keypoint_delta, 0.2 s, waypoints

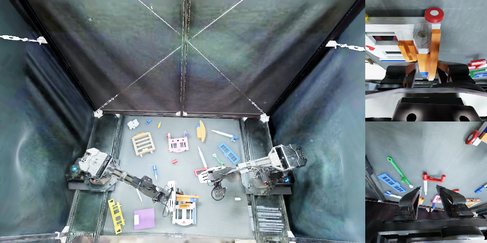R 176 1112 265, -2 97 26, -95 6 -29, 40. L 34 1148 129, 62 78 -1, 2 0 100, 28. Camera 1215, 2 88 47, 100 -2 0

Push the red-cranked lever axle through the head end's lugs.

R502533505513497501505502500 L501499501497502470498502526
